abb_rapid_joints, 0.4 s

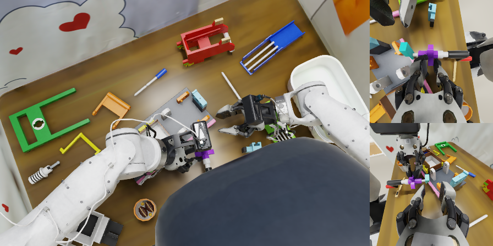R joints -95 -44 77 -97 -68 -56 -9, 321 -144 120, 26 94 -23, 96 -29 -7, 37. L joints 32 -59 -6 -98 40 -34 -37, 274 -52 92, -19 -63 -75, -98 20 8, 13. Camera 179 25 1030, 20 -9 -98, -42 -91 0
T_ROB_R: MoveAbsJ [-94.5,-43.9,76.8,-96.9,-67.6,-56.3,-9.0], vmax, fine, tool0;
T_ROB_R: g_MoveTo 36.7;
T_ROB_L: MoveAbsJ [31.9,-59.4,-6.3,-97.9,39.5,-34.2,-37.4], vmax, fine, tool0;
T_ROB_L: g_MoveTo 12.7;

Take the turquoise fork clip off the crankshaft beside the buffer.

T_ROB_R: MoveAbsJ [-89.6,-40.4,68.8,-93.4,-72.7,-55.9,-18.7], vmax, fine, tool0;
T_ROB_R: g_MoveTo 31.0;
T_ROB_L: MoveAbsJ [31.9,-59.4,-6.3,-97.8,39.5,-34.2,-37.4], vmax, fine, tool0;
T_ROB_L: g_MoveTo 0.0;
